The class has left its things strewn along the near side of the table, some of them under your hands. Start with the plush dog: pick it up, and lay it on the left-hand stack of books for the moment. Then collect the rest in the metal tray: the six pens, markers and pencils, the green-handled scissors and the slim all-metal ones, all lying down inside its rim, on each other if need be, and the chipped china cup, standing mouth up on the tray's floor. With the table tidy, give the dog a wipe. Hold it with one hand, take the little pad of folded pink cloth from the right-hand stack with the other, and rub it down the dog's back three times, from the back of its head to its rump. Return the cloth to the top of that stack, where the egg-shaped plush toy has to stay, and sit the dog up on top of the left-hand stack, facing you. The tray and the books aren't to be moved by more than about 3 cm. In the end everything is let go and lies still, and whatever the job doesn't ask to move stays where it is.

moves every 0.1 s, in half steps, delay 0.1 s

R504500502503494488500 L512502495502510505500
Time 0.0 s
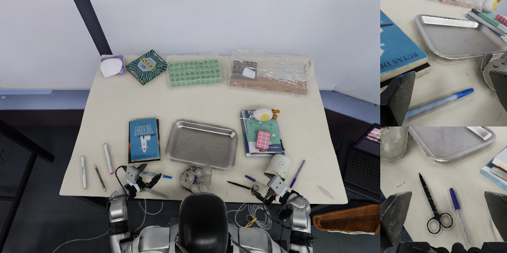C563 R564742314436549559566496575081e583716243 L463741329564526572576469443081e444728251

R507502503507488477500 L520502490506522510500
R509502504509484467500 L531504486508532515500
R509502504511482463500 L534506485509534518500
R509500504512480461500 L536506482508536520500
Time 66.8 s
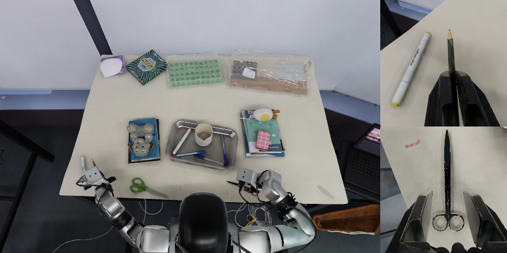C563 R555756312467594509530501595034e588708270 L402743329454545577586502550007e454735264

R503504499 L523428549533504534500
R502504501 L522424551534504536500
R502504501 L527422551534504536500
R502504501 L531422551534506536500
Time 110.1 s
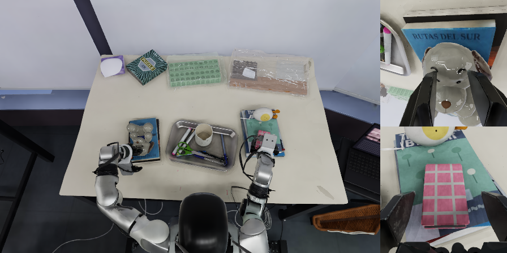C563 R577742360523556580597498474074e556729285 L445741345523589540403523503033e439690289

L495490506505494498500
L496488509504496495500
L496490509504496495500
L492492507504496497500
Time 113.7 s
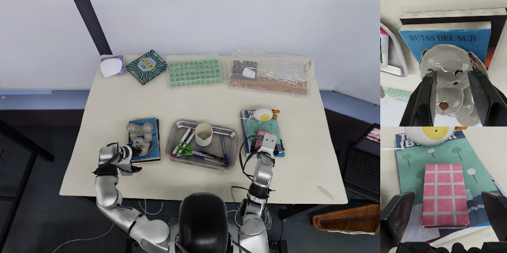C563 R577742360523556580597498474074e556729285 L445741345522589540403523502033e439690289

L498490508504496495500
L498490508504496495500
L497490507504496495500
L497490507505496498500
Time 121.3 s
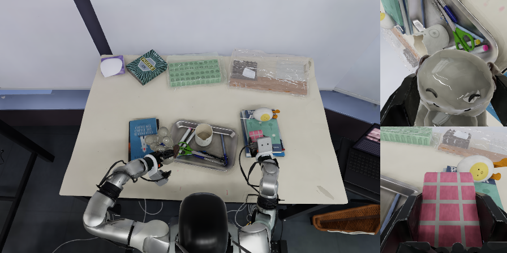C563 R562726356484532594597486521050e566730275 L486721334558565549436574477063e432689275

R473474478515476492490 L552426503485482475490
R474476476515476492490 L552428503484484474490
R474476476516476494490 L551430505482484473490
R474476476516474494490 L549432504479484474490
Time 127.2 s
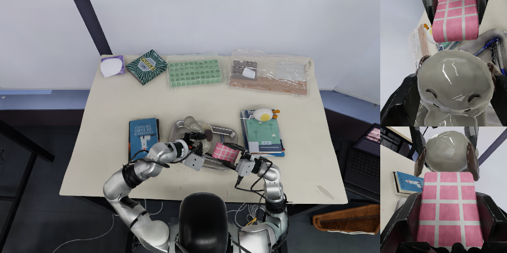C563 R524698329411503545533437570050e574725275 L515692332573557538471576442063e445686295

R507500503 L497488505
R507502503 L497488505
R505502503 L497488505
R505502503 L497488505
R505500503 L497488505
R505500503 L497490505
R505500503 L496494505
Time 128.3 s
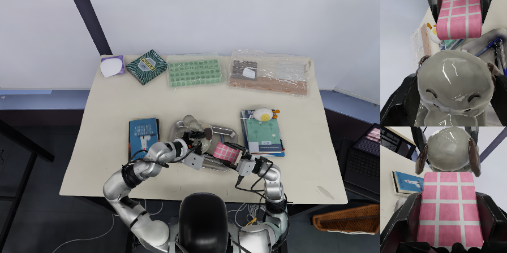C563 R525698329411503546534437570050e574725275 L515690333573555539473577443063e444686295

hold
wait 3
R483492503
R466482506
R451478505
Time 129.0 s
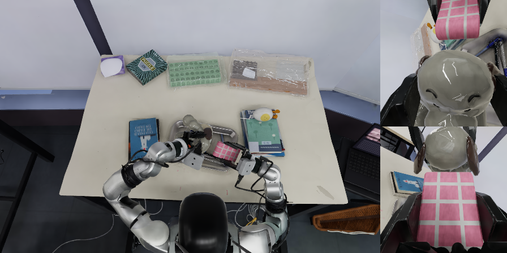C563 R522695330411502546535438570050e574725277 L515690333573555540473577443063e444686294

R448480506
R460496514
R472508522
R474518532 L507502495
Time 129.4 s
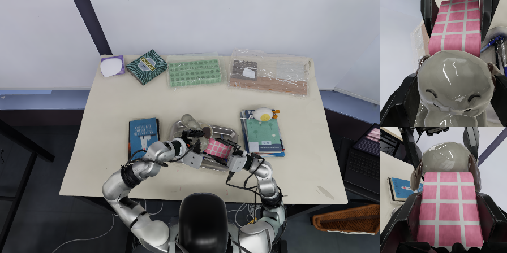C563 R516694333411502546535438570050e572723282 L513690335572555542476577441063e444686294

R472522540 L511500492502506501490
R472526544 L512502488500508500490
R471522541505498498490 L512502488500508500490
R480522541507498499490 L505504494
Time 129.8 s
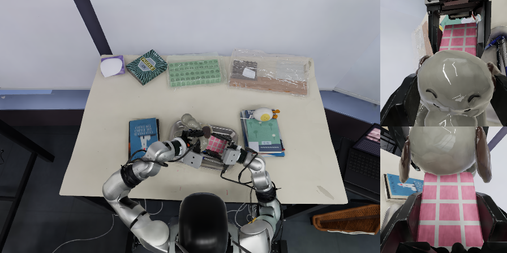C563 R512699340411503546535439571050e568724285 L513690335573555542475577442063e444686294

R487528545 L505502494
R488534548 L510500489500506500490
R482532547 L512500488500508500490
R472522544505496498490 L509500491
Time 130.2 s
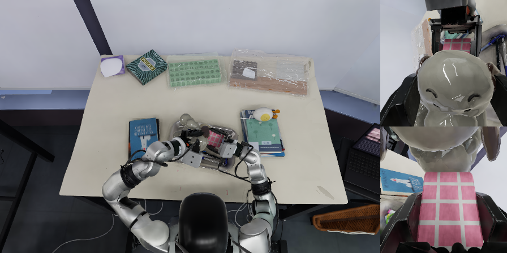C563 R511706349412504548536439571050e564723288 L514690335573555541475577442063e444686294

R466516543505496498490 L506500492
R476518535505496498490 L505500494
R487518527504496500490 L505502494
R512522517504496500490
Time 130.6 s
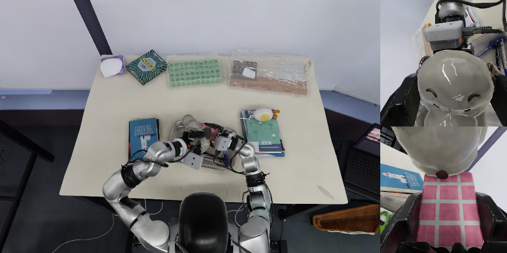C563 R509710355412503547535439571050e562722291 L515690333574555538472577443063e444686294

R528528511 L498500504
R540504482505498498490 L496500503
R544482455 L496500505
R532468449506496501490 L496500505
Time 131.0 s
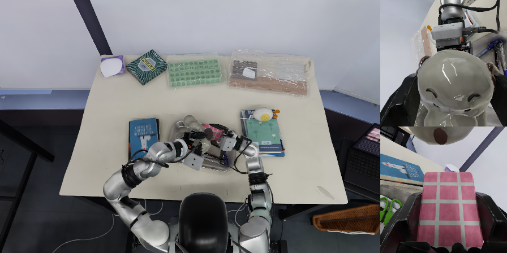C563 R517715354412506548535439571050e564722289 L515690333575555538472577443063e444686295

R521442430507494503490 L496500505
R520426408505496503490 L496500505
R518412391505496503490 L496500505
R512406388505496503490 L496500505
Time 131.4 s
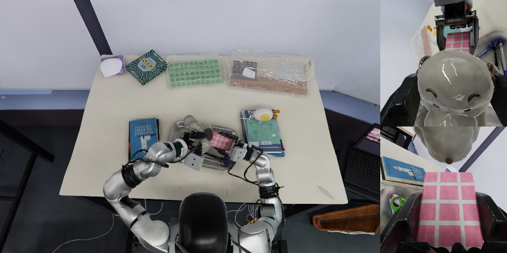C563 R523706340412505547535438571050e572724280 L515690333574555538472577443063e444686295

R486422424505496503490 L496500505
R462440459 L496500503
R454462489
R459480498
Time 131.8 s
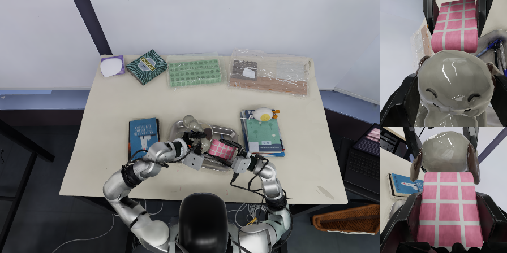C563 R518694331412502547535437569050e576722279 L515690333574555539473577442063e444686294

R468502516
R473514529
R468522538 L507500495
R466524543 L514500489502508501490
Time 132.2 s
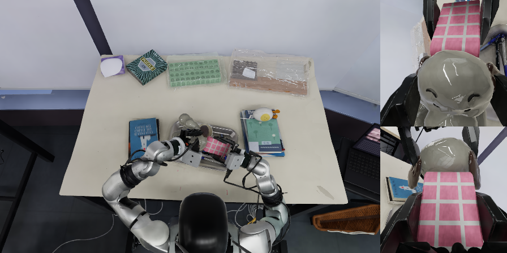C563 R514697337412503547536439571050e573722283 L513689335572555542476577442063e444686294

R471524541 L516502486499510502490
R481522540504496500490 L508504493
R486528542 L503506495
R488532548 L507504490
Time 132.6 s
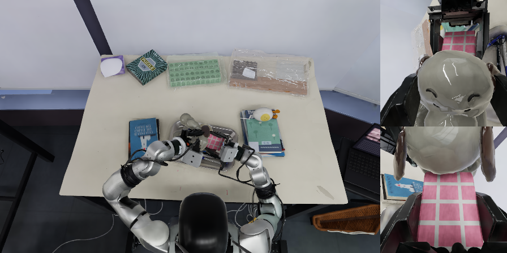C563 R512701343411502546535438571050e569722286 L513690336572555542476577441063e444686294

R484532548 L511502487502508501490
R475524543 L511502487500506500490
R466518542505498498490 L509502491
R463514540505498498490 L505502494
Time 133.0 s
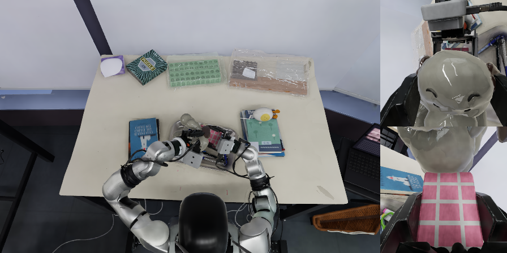C563 R509708353412504547536440571050e565721290 L514690334573555541475577442063e444686294

R486516529507498499490 L506502492
R511520519507496499490 L505502494
R535524506505496498490
R547518499
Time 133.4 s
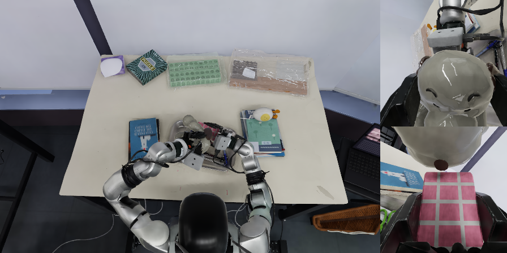C563 R512714356412505547534438571050e564721290 L515690333574555539473577443063e444686295

R544490468
R537470447
R525452434505496503490
R518430418505496503490
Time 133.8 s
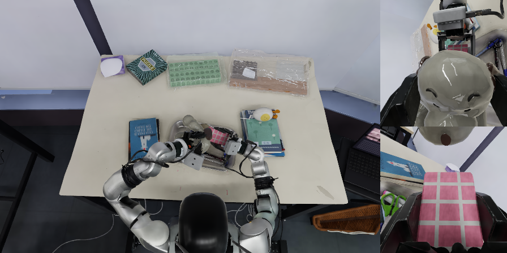C563 R520713350412505547535438571050e570722285 L515690333574555539473577442063e444686295

R519418400505496503490
R507410399505496503490
R494410406505496503490
R474430443
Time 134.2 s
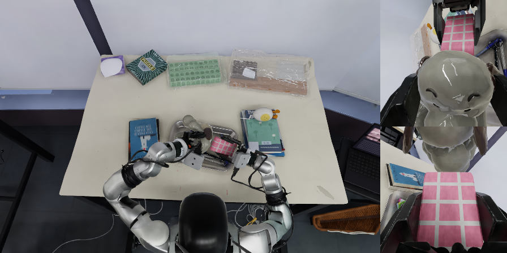C563 R522699332412504546534437570050e578721278 L515690333574555539473577442063e444686295

R459452475
R460474500
R465494508
R472508522
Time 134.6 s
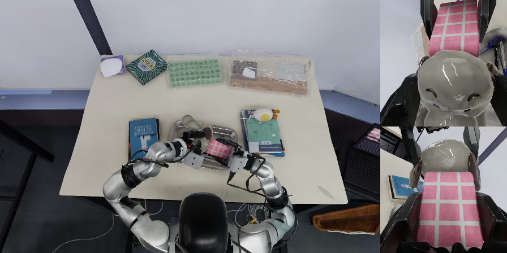C563 R517694332412503547535438570050e578719280 L513690334572555541475577441063e444686294

R473518533 L507500495
R469522541 L511500492502508501490
R467524544 L519500485502512501490
R474520541506496501490 L513502486500508500490
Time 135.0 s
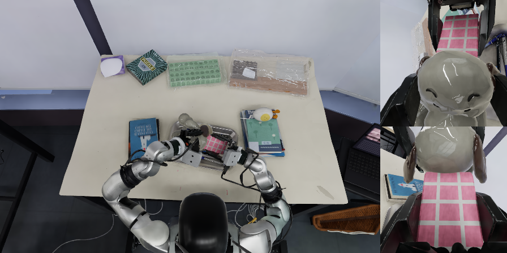C563 R512699340412504547535439571050e574720284 L513690335573555542475577442063e444686294

R484524541506498501490 L505502494
R488528543 L509502491
R487532549 L512500488502508501490
R477526547 L513500486502510501490
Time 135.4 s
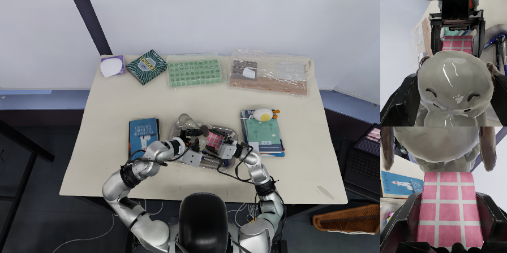C563 R511704347412503547536440571050e570720287 L513690335572555542476577441063e444686294

R468518542505496498490 L512500490502508501490
R471516537505496498490 L509500491
R474516534507496499490 L508500493
R494514522507496499490 L507500495
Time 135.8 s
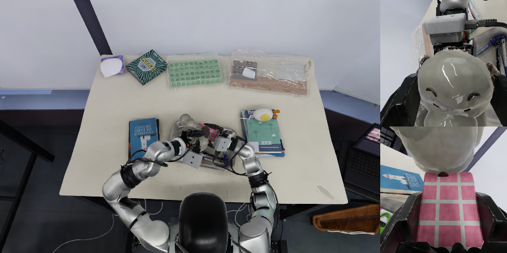C563 R508709355412503547536439571050e565720292 L515690333574555539473577443063e444686294

R510514512505496498490
R518512504
R516504503
R512502503
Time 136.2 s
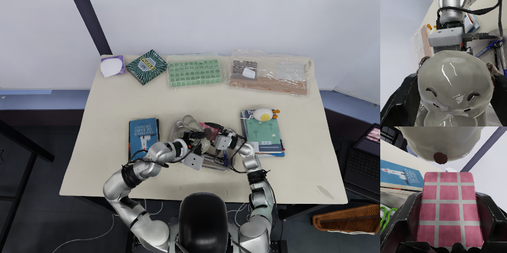C563 R511713357412504547534438571050e564719293 L515690333574555539473577443062e444686295

R510500503
R510500503
R509498500
R509498500
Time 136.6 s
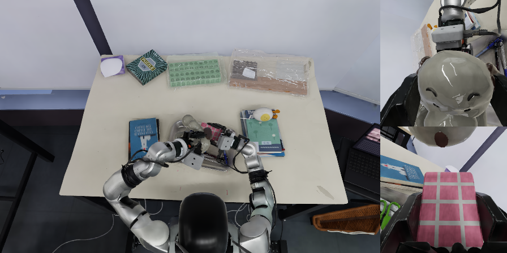C563 R513715357412504547534438571050e564719293 L515690333574555539473577443062e444686295

R506494501
R502492501
R498490499
R496486498
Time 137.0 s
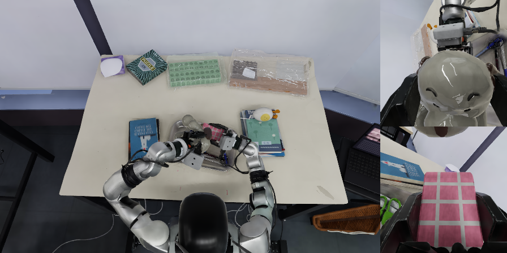C563 R514716358412504547534438571050e565720291 L515690333574555539473577443062e444687294

R496486498
R495486497
R495486497
R495488497
R495488497
R494486499
R495488497
R495488497
R495486497
R495486497
R523490489501502503490 L488506505499490493490
R551492478498506504490 L476510513498480486490
R548488479500506504490 L478508509498482486490
R537486492497514507490 L474504512500478482490
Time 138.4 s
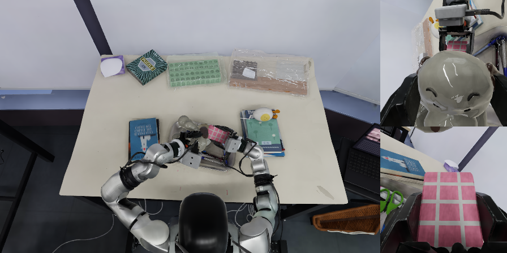C563 R522718355414505551539441571050e569721287 L511692336573551546484578439062e441689291

R537494502488526510490 L465508516500472478490
R545502508483534512490 L456512521499466475490
R544500510483536512490 L459508520501466474490
R547500514485536513490 L458508522501464474490
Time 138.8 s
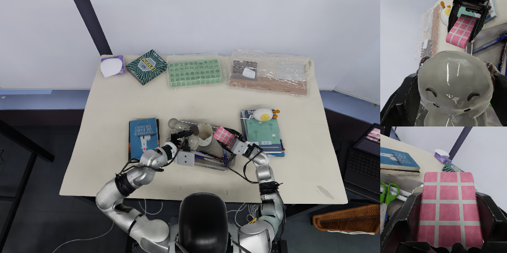C563 R531721356426507567557452567050e572724281 L503695340568542560509577437062e437692286

R547502514483536512490 L456508521501464474490
R548504512483536512490 L456508523501464474490
R548506512482536509490 L456508523502464472490
R549508513482536509490 L454508522502464472490
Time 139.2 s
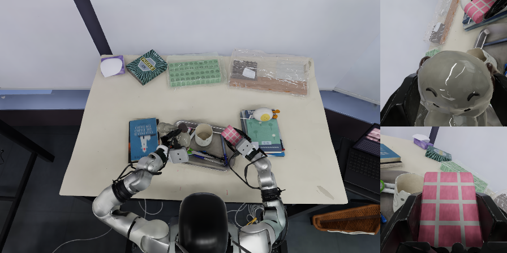C563 R538723359441512580572463559050e573725277 L496698344560534573532573440062e435696283

R549508513482536509490 L454506522501464474490
R550510511481538511490 L454506522503464475490
R548510510481538511490 L454508522501464474490
R548512510481536511490 L454510522501464474490
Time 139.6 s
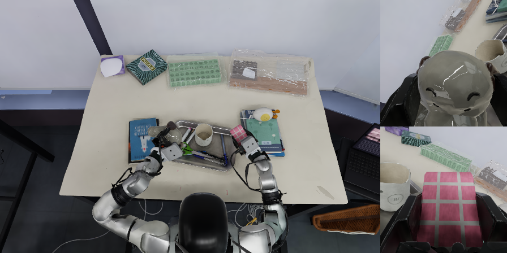C563 R549727361463521590587475542050e573726276 L486701350544525586559564451062e435701280

R549514508481536511490 L454508522501464474490
R548512510481536511490 L451512523501462476490
R548508512482536509490 L448514524501462476490
R548510510482536509490 L449514522499462475490
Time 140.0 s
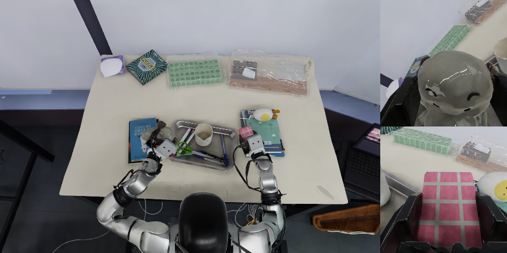C563 R557730363480530593595484525050e571727277 L479704354529520593576554464062e436707280

R549514508481538511490 L447514521499462475490
R549516508480538510490 L447514521499464475490
R551518509480538510490 L447516521498464477490
R551520509480536510490 L447516521500462478490e528540511
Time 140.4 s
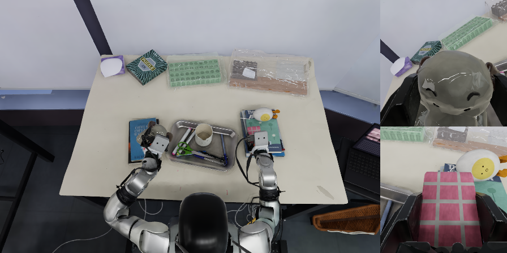C563 R567734366502542591600493501050e568726282 L469708359508519598591538485062e440714282

R549520508480536510490 L450516520500462478490e531538513
R545520508480532508490 L446514520500462478490
R541522507481530506490 L441514520500460478490
R529538505487522505490 L446512520501462476490
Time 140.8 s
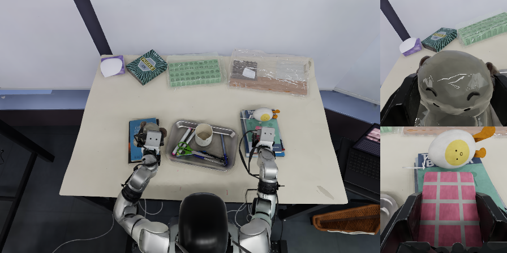C563 R575739367516554583598499482050e565724287 L459712363488522597597524507062e446719284

R521552503490516502490 L450512520501464476490
R511546505498508499490 L452510521502464477490
R504538506 L453510519502464479490
R497518507503498495490 L454510518501466480490
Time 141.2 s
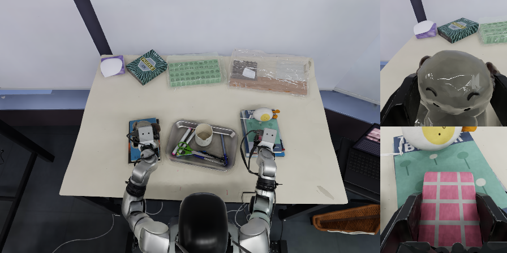C563 R578748366521557579597500475050e563725287 L451715366472526593596510526062e450722287

R494500508503496495490 L457510515502468481490
R492498503500496496490 L470518512503478488490
R492498503 L483520507503486495490
R492498503 L491516505504492497490
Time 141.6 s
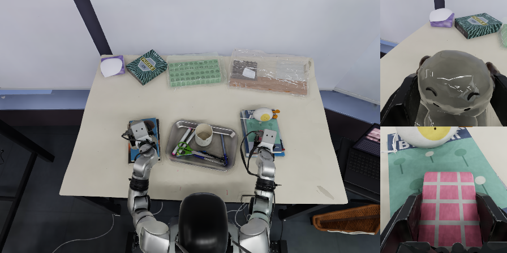C563 R579748367522556580597499474050e563725287 L444719368460530587591502541062e454723289

R492498503 L500514504
R492498503 L503510504
R492498503 L505508503505502503490
R492498503 L508506502505502503490
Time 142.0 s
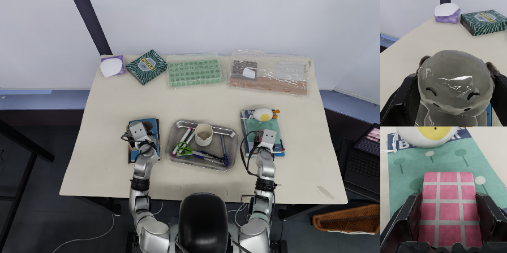C563 R578748367522556580597498475050e563725287 L443724369459531585590500544062e455724289

R492498503 L510506503505502504490
R495498502 L510506503505504504490
R495498502 L511506501503504504490
R497498501 L511504501
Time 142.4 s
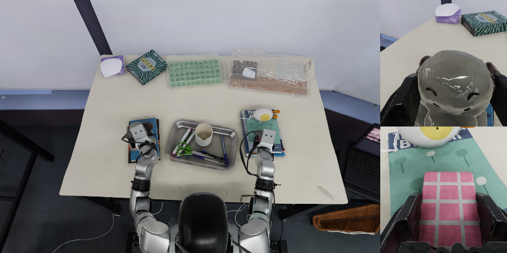C563 R578748367522556580597498475050e563725287 L443725369458529586590499544062e455725288

L511502501
L511502501
L512502499
L512502499
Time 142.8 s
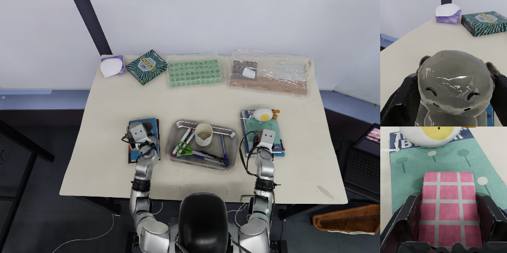C563 R578748367521556580597498476050e563725287 L443725369458529586590499544062e455725288

L512502499
L512502499
L512502499
L511502501
L509502500
L504502500
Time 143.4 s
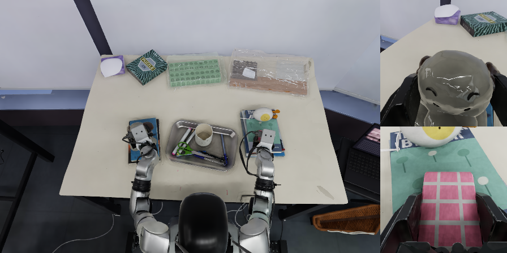C563 R578748367521556580597498476050e563725287 L443725369458528586590500543062e455725287

L504502500
L504502500
L504502500
L504502500
L504502500
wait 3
R499498502500500500532 L502500501500500500519
R499498502500500500532 L500500500500500500519
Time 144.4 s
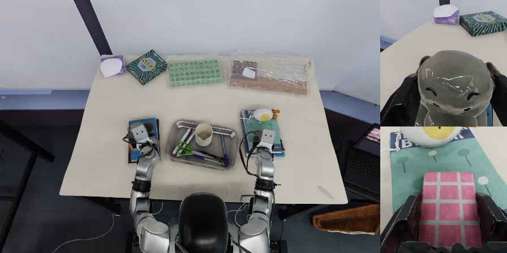C563 R578748367521556580597498476065e563725287 L444726369459529587591501542072e455725287

R500500500500500500526 L500500500500500500514
R500500500500500500507 L495492502
R496480485 L503480479
R493462470 L515474456
